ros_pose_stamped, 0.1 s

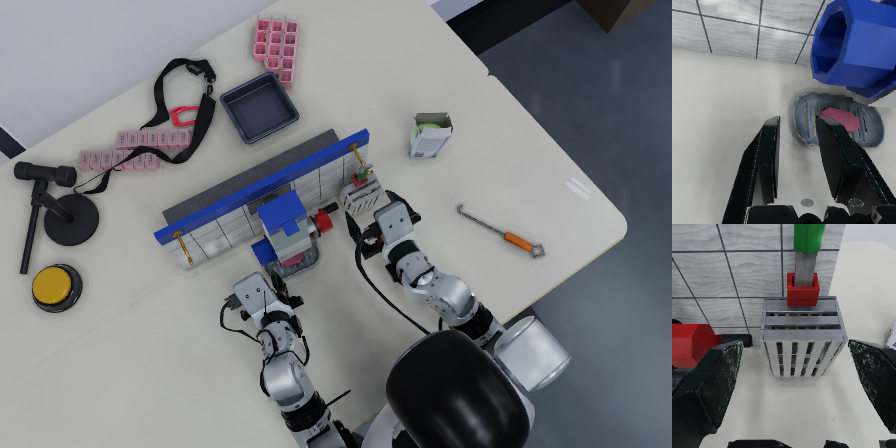R 328 -139 93, 94 -12 -32, -13 -99 -1, 74. L 341 68 41, 77 -29 -57, -18 -95 24, 26. Camera 80 115 1139, 23 -17 -96, -59 -81 0
right_pose: {position: {x: 0.3280, y: -0.1394, z: 0.0934}, orientation: {x: 0.811, y: -0.053, z: 0.582, w: 0.035}}
right_gripper: {position: 0.0743}
left_pose: {position: {x: 0.3407, y: 0.0683, z: 0.0408}, orientation: {x: 0.885, y: -0.028, z: 0.440, w: 0.151}}
left_gripper: {position: 0.0259}

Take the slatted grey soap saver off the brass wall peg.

right_pose: {position: {x: 0.3511, y: -0.1456, z: 0.0824}, orientation: {x: 0.813, y: -0.054, z: 0.578, w: 0.035}}
right_gripper: {position: 0.0728}
left_pose: {position: {x: 0.3521, y: 0.0609, z: 0.0248}, orientation: {x: 0.883, y: -0.024, z: 0.444, w: 0.153}}
left_gripper: {position: 0.0256}
